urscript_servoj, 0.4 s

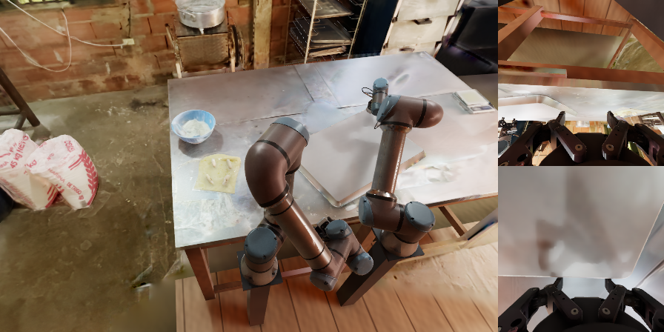R joints 65 -39 73 -142 -106 40, 778 -618 20, 16 -39 -91, 92 38 0, 88. L joints -44 -94 142 -88 -57 -155, 116 28 85, 84 9 -53, -10 100 0, 88. Camera -418 432 1167, 63 -12 -76, -19 -98 0
servoj([1.1268, -0.6893, 1.2664, -2.4809, -1.8459, 0.6918]) # right
rq_move(0) # right
servoj([-0.7633, -1.6348, 2.4861, -1.5426, -0.9961, -2.7018]) # left
rq_move(0) # left

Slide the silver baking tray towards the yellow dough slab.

servoj([1.1659, -0.6837, 1.2640, -2.4830, -1.8468, 0.6905]) # right
